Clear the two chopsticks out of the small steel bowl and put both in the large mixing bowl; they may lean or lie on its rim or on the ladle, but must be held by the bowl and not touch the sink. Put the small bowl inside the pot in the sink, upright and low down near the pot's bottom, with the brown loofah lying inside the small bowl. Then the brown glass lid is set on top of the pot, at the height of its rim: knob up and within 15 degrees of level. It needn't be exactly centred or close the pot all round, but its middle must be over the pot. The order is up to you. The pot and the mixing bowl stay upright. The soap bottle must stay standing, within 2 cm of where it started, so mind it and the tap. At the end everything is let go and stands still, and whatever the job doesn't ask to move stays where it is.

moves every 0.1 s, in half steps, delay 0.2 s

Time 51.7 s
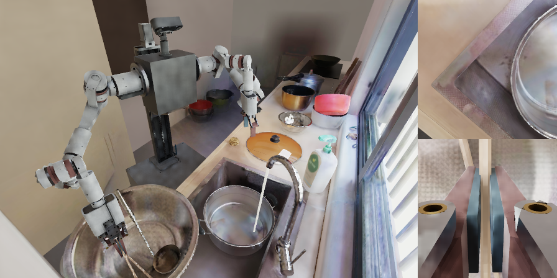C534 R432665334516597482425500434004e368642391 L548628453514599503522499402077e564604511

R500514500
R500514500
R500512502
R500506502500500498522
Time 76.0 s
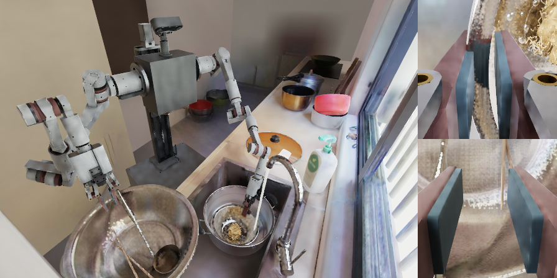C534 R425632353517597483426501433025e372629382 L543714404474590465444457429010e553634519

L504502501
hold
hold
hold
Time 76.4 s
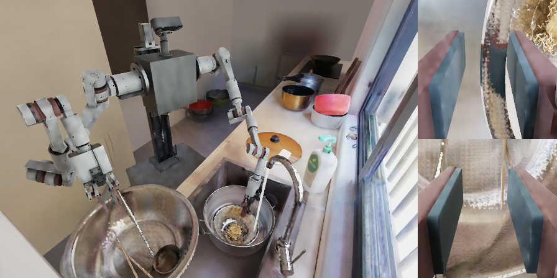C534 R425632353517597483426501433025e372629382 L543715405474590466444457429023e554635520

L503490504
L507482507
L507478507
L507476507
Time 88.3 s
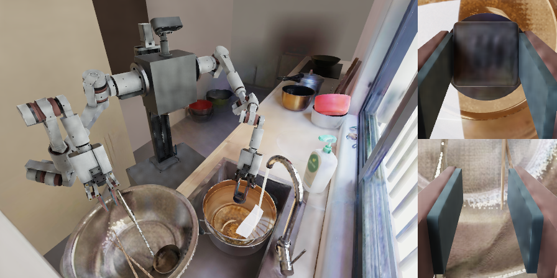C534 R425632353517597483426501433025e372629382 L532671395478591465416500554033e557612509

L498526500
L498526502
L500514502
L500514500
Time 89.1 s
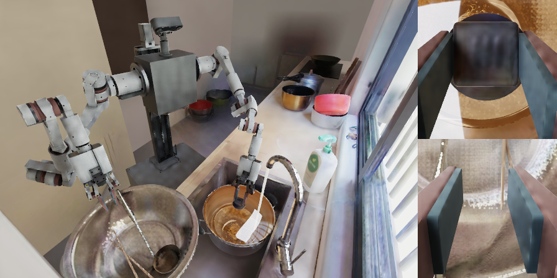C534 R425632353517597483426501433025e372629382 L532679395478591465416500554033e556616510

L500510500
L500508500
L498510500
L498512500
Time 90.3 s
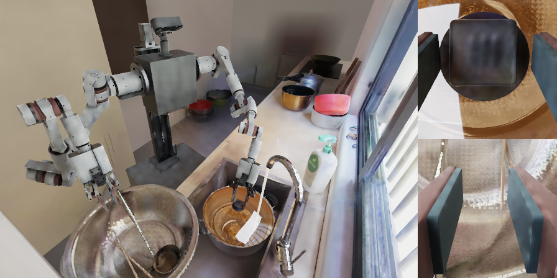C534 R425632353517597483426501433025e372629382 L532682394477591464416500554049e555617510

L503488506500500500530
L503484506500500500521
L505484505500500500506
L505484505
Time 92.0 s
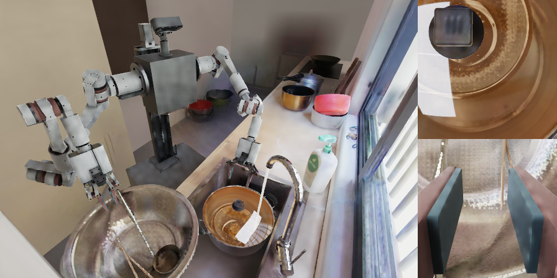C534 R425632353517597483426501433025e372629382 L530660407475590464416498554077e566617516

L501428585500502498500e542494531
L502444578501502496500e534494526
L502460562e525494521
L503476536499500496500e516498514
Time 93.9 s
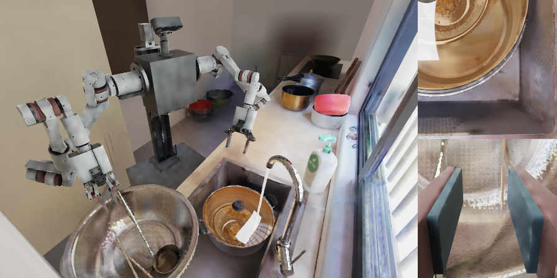C534 R425632353517597483426501433025e372629382 L529640431477591464416500554077e578615525

done
